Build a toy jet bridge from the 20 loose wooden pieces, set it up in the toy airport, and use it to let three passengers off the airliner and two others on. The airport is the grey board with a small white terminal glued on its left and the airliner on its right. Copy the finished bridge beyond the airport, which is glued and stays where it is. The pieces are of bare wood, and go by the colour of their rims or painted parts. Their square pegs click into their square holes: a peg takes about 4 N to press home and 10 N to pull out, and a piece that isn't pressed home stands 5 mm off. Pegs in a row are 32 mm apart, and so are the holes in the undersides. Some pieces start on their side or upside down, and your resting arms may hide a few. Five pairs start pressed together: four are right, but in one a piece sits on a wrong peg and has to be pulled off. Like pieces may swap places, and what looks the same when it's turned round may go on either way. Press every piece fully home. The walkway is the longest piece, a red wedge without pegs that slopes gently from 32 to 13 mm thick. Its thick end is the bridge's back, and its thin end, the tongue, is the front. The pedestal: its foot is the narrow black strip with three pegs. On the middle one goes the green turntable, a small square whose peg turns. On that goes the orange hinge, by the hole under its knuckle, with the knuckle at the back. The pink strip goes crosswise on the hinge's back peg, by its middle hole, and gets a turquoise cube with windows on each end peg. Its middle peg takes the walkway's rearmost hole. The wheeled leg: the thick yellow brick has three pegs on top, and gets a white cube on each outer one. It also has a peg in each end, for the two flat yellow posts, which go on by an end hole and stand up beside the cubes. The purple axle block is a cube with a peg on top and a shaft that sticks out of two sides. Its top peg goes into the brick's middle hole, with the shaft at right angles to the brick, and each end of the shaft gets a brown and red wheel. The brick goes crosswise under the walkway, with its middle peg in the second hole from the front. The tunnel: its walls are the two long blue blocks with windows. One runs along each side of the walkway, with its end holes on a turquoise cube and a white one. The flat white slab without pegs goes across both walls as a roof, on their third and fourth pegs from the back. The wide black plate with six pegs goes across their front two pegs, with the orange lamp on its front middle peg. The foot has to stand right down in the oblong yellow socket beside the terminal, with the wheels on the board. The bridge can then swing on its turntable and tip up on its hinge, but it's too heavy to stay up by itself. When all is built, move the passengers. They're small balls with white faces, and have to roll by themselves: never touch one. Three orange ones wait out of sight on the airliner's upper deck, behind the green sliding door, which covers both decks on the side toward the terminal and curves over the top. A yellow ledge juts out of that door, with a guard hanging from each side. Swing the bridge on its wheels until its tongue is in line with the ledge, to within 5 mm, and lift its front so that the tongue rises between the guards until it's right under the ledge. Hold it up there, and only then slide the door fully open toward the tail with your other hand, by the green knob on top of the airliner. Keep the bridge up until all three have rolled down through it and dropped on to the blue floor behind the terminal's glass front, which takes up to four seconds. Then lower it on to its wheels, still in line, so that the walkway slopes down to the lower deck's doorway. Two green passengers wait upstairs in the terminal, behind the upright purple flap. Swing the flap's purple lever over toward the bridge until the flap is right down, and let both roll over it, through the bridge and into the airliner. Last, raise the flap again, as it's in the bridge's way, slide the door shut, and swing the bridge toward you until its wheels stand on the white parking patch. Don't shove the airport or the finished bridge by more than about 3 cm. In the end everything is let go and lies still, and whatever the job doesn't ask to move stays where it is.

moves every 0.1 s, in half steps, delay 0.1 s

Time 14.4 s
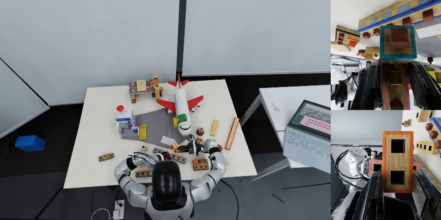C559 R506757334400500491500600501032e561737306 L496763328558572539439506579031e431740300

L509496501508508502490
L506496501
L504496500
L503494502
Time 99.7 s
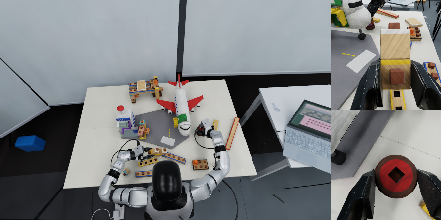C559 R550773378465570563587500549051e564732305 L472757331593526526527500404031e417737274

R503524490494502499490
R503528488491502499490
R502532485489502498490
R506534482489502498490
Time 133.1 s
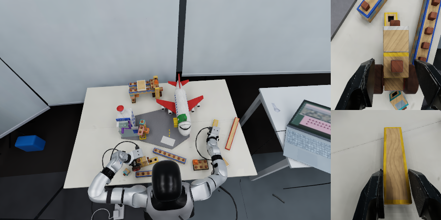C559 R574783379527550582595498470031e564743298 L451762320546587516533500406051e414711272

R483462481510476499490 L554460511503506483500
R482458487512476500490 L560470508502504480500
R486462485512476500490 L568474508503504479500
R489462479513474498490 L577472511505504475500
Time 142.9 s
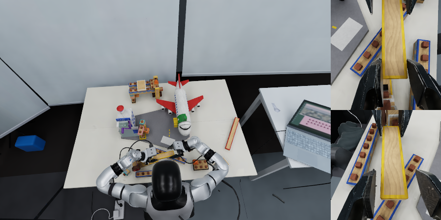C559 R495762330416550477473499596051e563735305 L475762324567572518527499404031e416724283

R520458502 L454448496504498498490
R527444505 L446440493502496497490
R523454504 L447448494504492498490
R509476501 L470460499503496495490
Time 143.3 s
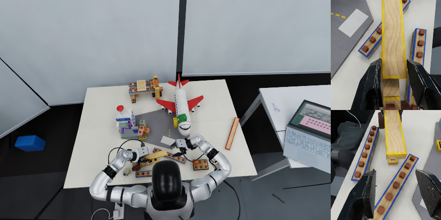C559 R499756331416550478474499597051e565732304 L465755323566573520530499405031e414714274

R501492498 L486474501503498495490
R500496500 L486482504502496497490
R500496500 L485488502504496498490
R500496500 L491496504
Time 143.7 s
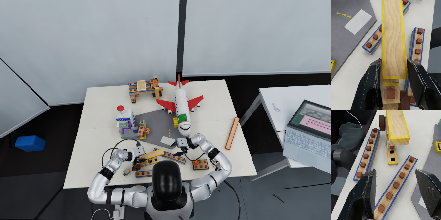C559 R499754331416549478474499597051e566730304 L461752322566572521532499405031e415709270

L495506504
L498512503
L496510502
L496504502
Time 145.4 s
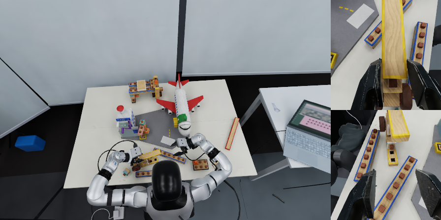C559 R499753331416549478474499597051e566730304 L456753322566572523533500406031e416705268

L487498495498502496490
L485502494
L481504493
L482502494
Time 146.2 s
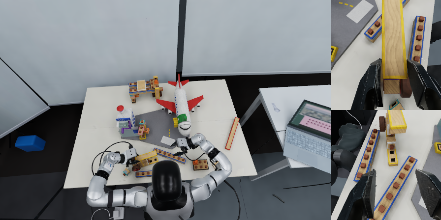C559 R499753331416549478474499597051e566730304 L451754320567571522532499405031e417703267

L500508500
hold
hold
hold
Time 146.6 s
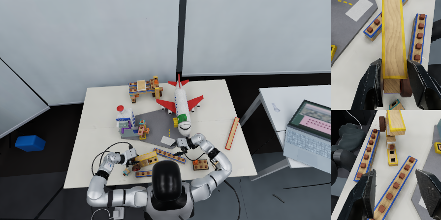C559 R499753331416549478474499597051e566730304 L451755320567571522532499405031e417703267

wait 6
L501504498
L500506500
L502508501
L500506500
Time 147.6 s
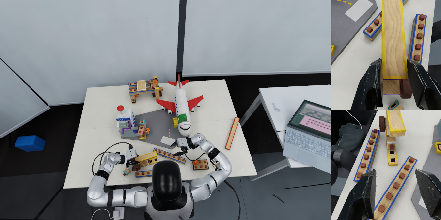C559 R499753331416549478474499597051e566730304 L451756320567571522532498405031e416704268

L498506499
L498506499
L500506500
L500508500
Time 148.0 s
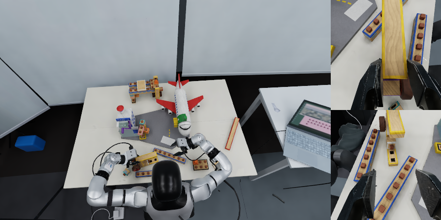C559 R499753331416549478474499597051e566730304 L451757320568570522532498405031e416704268

L498506499
L498504499
hold
hold
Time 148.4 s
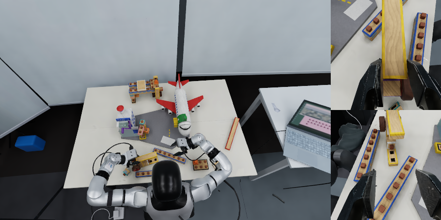C559 R499753331416549478474499597051e566730304 L451758320567571522532498405031e416705268

L498508499497500501490
L498514496
L496514495
L494516494496498502490
L495520492494498503490
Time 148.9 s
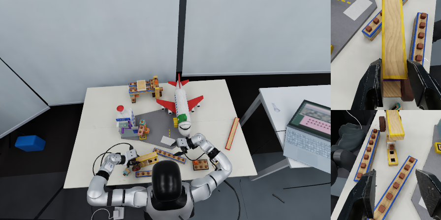C559 R499753331416549478474499597051e566730304 L451758320568570522532498405031e416706268

L493522491492498505490
L493518491492498505490
L493516491494498503490
L495516492494498503490
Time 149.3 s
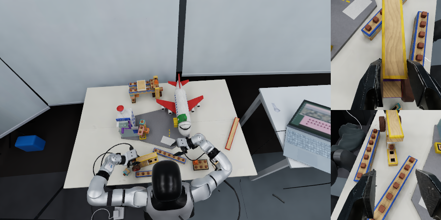C559 R499753331416549478474499597051e566730304 L451759320568570522532498405031e415706268

L495514492494498503490
L495516492494498503490
L495514492494498503490
L495514492494498503490
L495514492494498503490
L498506496497500501490
L502496501501500498490
L502496501501500498521
L502498501500500500521
L500498500500500500516
hold
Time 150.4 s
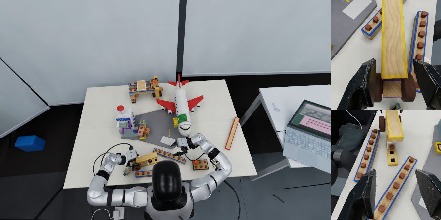C559 R499753331416549478474499597051e566730304 L451759320568570521532498405049e415706268

hold
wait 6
R513490517503516502500 L496486500
R528482535505532503500 L490472497
R539476544506542506500 L482452494
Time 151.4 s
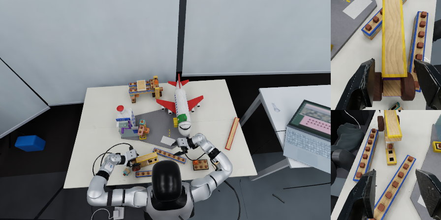C559 R501753333415549482479499598051e567730303 L451758319568570522532498405051e416705268

R538474546505542508500 L476438493
R540478547507544509500 L484456495
R544482547507544509500 L492480498
R549486547507544509500
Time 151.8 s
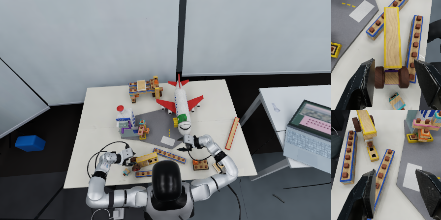C559 R508750340412548507505496600051e571726297 L448750319567570522532499405051e418699266

R550486548507544509500
R553488548507544509500
R558492548506546506500
R561494546506546506500
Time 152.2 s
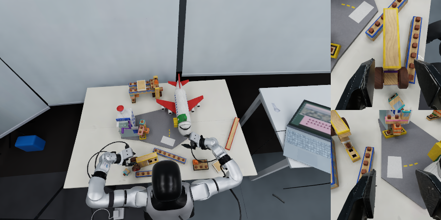C559 R517750347416544530531494595051e574724291 L448750319568570522532498405051e418699266

R564494545506546506500
R568496542506546506500
R572496543504548505500
R576498540504548505500
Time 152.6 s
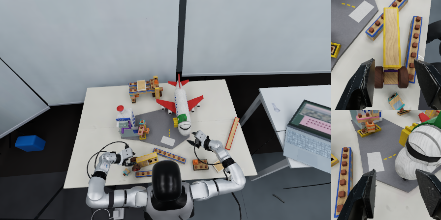C559 R527751354426542552555494583051e576722286 L447750319568570522532498405051e418699266

R577500539504548505500e505506480 Le495510497
R581502536504548505500e503510479 Le496512495
R585504534502548504500 L499508497
R588508529500548504500 L499512490494500503500
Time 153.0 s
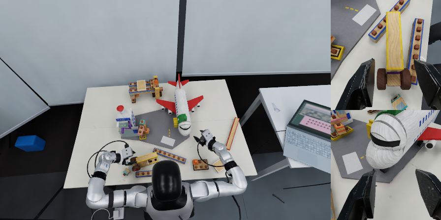C559 R540752360442540571576494565051e577722282 L447749319568569523532500405051e418700265

R588512524500548504500 L502504497
R589516518498548503500 L502496501
R591518515498548503500 L501496503
R592522510496548502500
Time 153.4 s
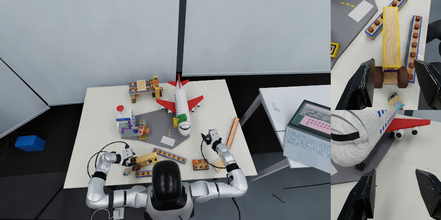C559 R554754363463539584591496542051e577724280 L447750319568571521532498405051e418700265

R594524507496548502500
R594528502494548503500
R594530498494548503500
R567522498495532501500
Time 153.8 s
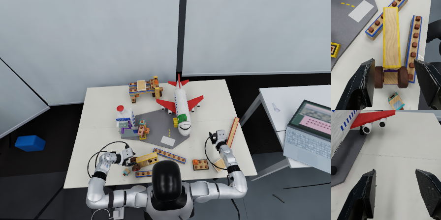C559 R568758365486541590599499515051e577726278 L447750319567571521532498405051e418700265

R566524495496532500500
R572530492495536501500
R559528491495530501500
R561536487493530500500
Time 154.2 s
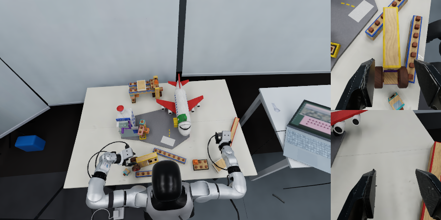C559 R579761365504542591600500496051e577728278 L448750319567571521532498405051e418700265

R567542484491534499500
R559540484493530500500
R556540480491528499500
R552540479491526499500
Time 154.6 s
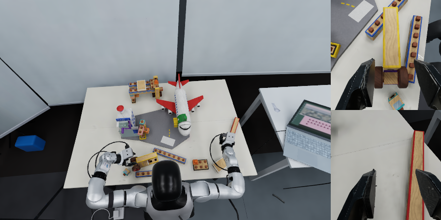C559 R588766363519545587598501479051e576731279 L448750319567571521532498405051e418700265

R553538480493526500500
R543534482493522500500
R533532487494516499500
R526528492494510499500
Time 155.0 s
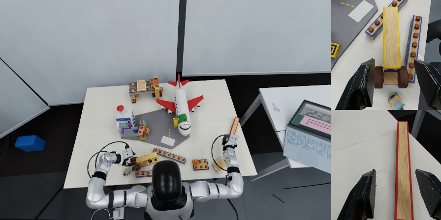C559 R595771361529547583594502466051e575734279 L448750319567571521532498405051e418700265

R522528494495508497500
R520526493495506497500 Le495510497
R518526492495506497500 Le495510497
R518522492496506495500 L498506496
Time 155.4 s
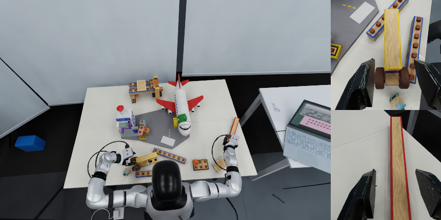C559 R598774361533549581592502461051e574736281 L448749319568570523532500405051e418701265

R516522493496504495500 L497510494
R513518494496504495500
R511514493 L501496503
R506510494
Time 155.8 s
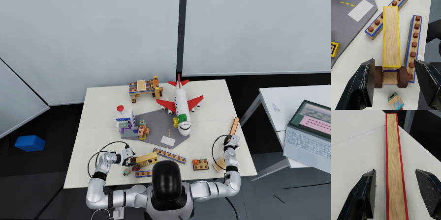C559 R600777361536549580591502458051e573737282 L447750319567571521532498405051e417701265

R506508494
R503508495
R504508493
R503506495
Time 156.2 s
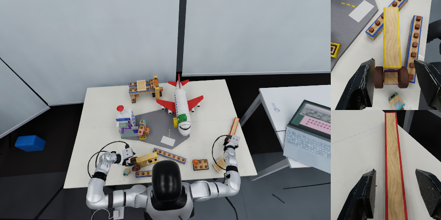C559 R600777361536549579591501458051e573737282 L447750319567571522532498405051e417702265

R503504495
R502504497
hold
hold
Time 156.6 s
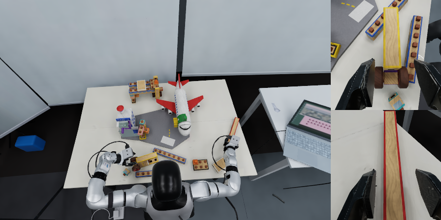C559 R600778361537549579591500458051e573738282 L448750319567571522532498405051e417702265

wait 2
R504516509
R505530515
R507534516
R510530511
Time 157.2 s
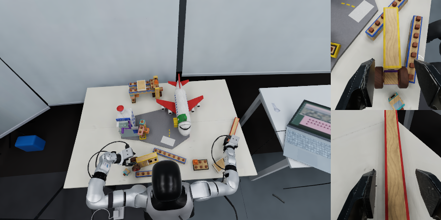C559 R601781362536549579591501458051e572739284 L448750319567571521532498405051e417702265

R508526510
R507522509
R505520508
R503516506
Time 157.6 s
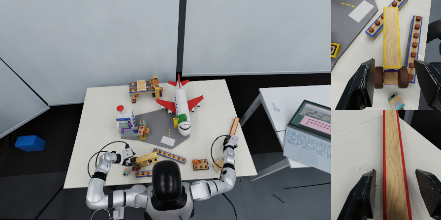C559 R602785364537549579591500458051e569742288 L448750319567571521532498405051e417702265

R503514506
R502514508
R502512508
R500508504
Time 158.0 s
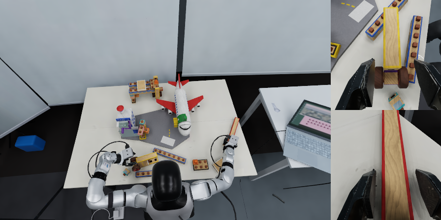C559 R603787365537549579590500457051e567743291 L448750319567571521532498405051e417702265

hold
R495500504
R495500504
R495500504499498502467
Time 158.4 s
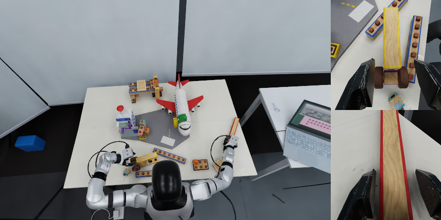C559 R603788365537549578590500457051e567743292 L448750319567571521532498405051e417702265

R496500502500498500467
R497500501500500500479
R500500500500500500488
R499500502500500500488
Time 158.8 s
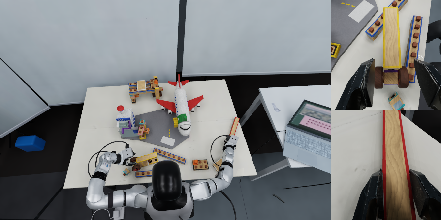C559 R603788366537549579591500458032e567743292 L448750319567571521532498405051e417702265

R499500502500500500488
hold
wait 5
R497470501 L510486499503508511490
R495440501 L520472498506518522490
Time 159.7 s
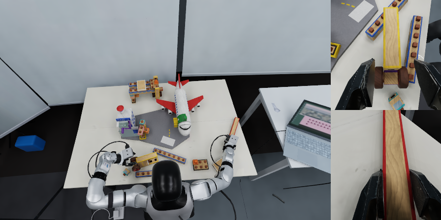C559 R603788366537550579591499458032e567743292 L448749319567571521532498405049e417702265

R492442505 L517476499504516521494
R474436520501504498490 L512480500505514519500
R461438526496510495490 L513480501505514519500
R450428529491512492490 L517474503507516523500
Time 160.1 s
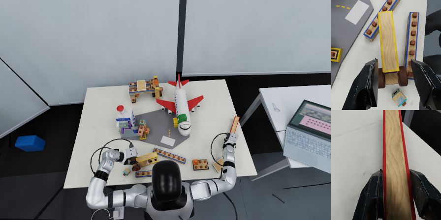C559 R600781366538552576590497457032e570740290 L451746318561578517522504403042e417702265

R463446523496508495490 L511482502506510517500
R465448516496510495490 L509486505509508517500
R463442515496512495490 L511488509510510518500
R446428524497512494490 L516484512513514522500
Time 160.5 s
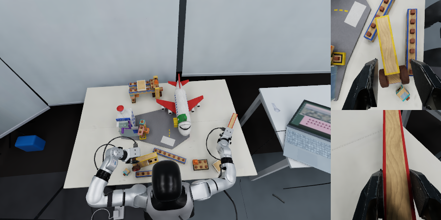C559 R593773370545555571587491452032e570737292 L454743319554582515514509401042e416703267

R466446515499508495490 L508490510510508515500
R472446497509504501490 L508492514513506517500
R469440482518498506490 L510492518517508519500
R468426483524498507490 L514492520518510520500
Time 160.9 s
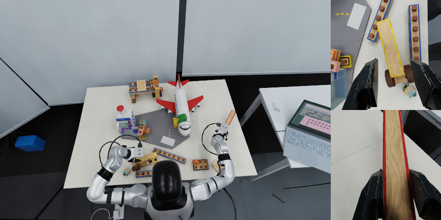C559 R586766370549555568585488449032e570736294 L457741320548586517505516401042e415707272

R479420481535494511490 L512496526522510525500
R488426470542490516490 L518500532526512527500
R497428461548486517490 L524504538530512527500
R493418468554484518490 L523508539531510526500
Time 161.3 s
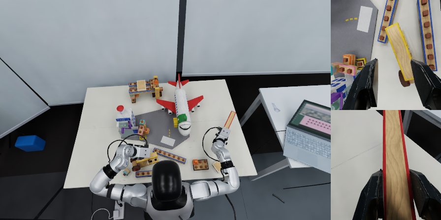C559 R583760363543549576587500451032e573736284 L461740324539589525493530405042e416710280

R495416469554482518490 L527512541535508523500
R496420467551480516490 L531514542539510521500
R489422468547476514490 L537520543541510517500
R481426470544474512490 L542522543541510513500
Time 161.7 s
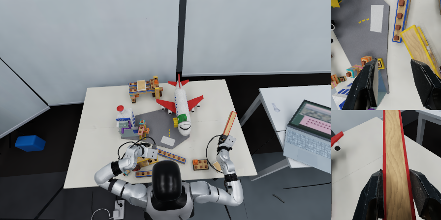C559 R582753356528534590590523463032e574736269 L467742330530587540481546414042e418713289

R467432473538468511490 L548526545543508509500
R459438476533466510490 L549526543544508508500
R448444478526462511490 L543530544538506506500
R441450481522460511490 L535534546530504504500
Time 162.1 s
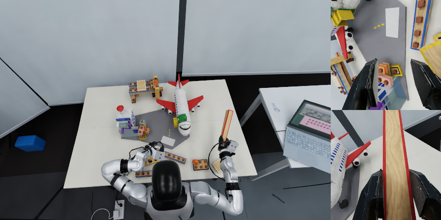C559 R576746351508519598592535485032e572737260 L476748337530577556473563428042e423717297

R431456487517458507490 L520520533520500502500
R427462489512458507490 L504506521512498500500
R423466492509456505490 L498496508506498501500
R419468496505456503490e507492516 L500492507507500500500
